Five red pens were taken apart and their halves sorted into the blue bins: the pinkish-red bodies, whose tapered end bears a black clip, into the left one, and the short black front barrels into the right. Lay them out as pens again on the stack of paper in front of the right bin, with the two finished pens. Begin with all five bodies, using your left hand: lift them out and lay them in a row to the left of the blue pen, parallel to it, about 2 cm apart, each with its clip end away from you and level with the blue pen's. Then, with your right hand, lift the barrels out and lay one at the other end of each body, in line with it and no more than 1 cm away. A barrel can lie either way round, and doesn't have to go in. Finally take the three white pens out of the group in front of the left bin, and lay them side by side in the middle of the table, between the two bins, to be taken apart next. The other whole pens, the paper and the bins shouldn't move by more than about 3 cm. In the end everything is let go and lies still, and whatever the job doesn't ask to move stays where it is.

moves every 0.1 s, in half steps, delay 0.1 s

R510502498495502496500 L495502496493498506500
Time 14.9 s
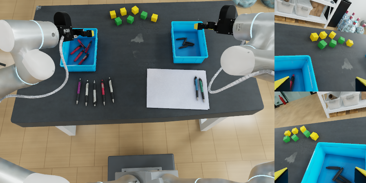C568 R576697411445560558583542535085e644600284 L442701403547564561588460474085e364618272

R520502496491502491500 L491506491487498509500
R545500494480504480500 L476504489474494523500
R566500490473508472500 L464506484461490533500
R593490494464510462500 L448494488452490544500
R610492490455512458500 L445492486443488549500
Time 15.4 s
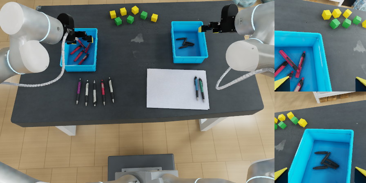C568 R587702406461582542592532523085e638594281 L437709394528589535596473492085e374608272

R616480500455514458500 L453488497448490542500
R613482503455512458500 L470488504456492535500
R594484505462510463500 L480496506470492524500
R577486510467510470500 L489500510482496516500
R553492509478508481500 L494500508492498507500
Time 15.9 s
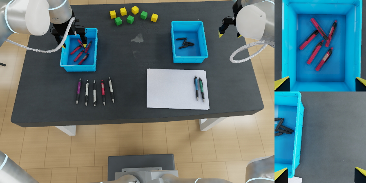C568 R612701401495600505600505506085e628591283 L429709390502600500600498504085e388604280

R535496514488504488500 L499500508
R516498507494502493500
R505500504
hold
hold
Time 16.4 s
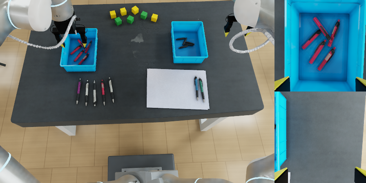C568 R616701402500600500600500504085e622592287 L429709391501600500600499505085e390604282

hold
L494506504500504500460
L489512506500510500460
L479526508500522500460
L474538510500532500471
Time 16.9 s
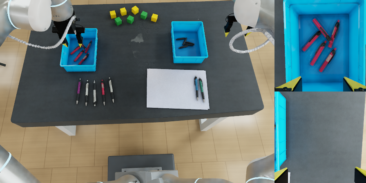C568 R616701402500600500600500504085e622592288 L427710392500600500600500498046e389605282

L477554507498544499483
L480562504498554499494
L488562501497546501500
L495558498497538501500
L501544498498526499500
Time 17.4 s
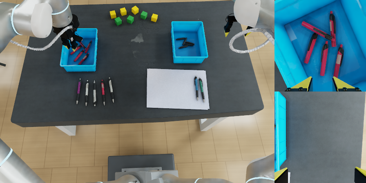C568 R616701402500600499600500504085e622592287 L422723394500600500589500454023e387610286

L502534496498512499500
L502518496
L502508496
hold
hold
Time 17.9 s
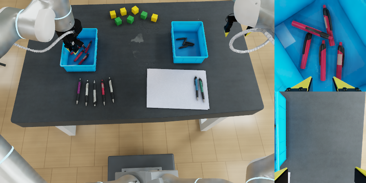C568 R616701402500600499600500504085e622592287 L423727394500600500586500450023e387612288

hold
L499512497
L499522497
L498546495
L498564495
L498564490
L498552490
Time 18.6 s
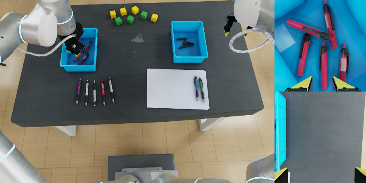C568 R616701402500600499600500504085e622592287 L422736394500600500586500449023e386614291

L500534496
L499526497
L499518497
L497512497
L498506499500500500477
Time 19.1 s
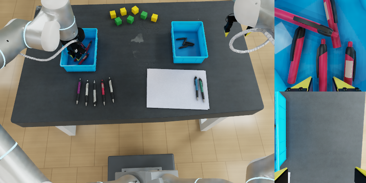C568 R616701402500600499600500504085e622592287 L423742393500600500586500449023e386617293

L498504499500500500477
L499502497500500500490
L499502497500500500491
L499502497500500500491
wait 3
L498496499
L498490499
L498474499
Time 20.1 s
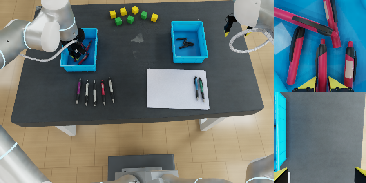C568 R616701402500600499600500504085e622592287 L423742393500600500586500449010e386617293

L501456503
L515424505503498499491
L531402503503496499491
L572400495504494500491
L605412486504494500491
